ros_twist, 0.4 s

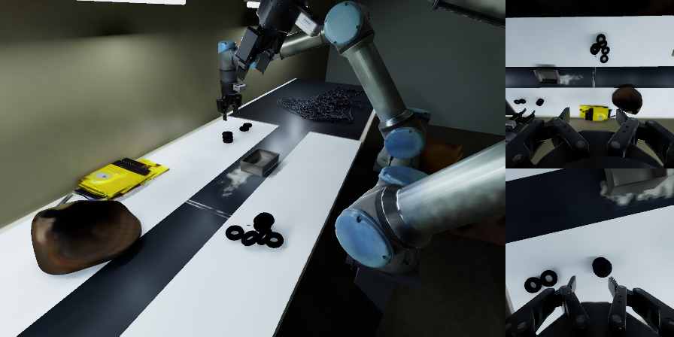R 734 -164 114, 1 0 -100, 22 98 0, 64. L 367 313 420, 47 -2 -88, 1 100 -2, 87. Camera 67 858 536, 41 -76 -50, -88 -47 0

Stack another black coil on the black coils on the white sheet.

right_twist: {linear: {x: 0.011, y: -0.223, z: -0.111}, angular: {x: 0.01, y: 0.00, z: -1.20}}
right_gripper: {position: 0.064}
left_twist: {linear: {x: 0.000, y: 0.000, z: 0.000}, angular: {x: 0.00, y: 0.00, z: 0.00}}
left_gripper: {position: 0.087}
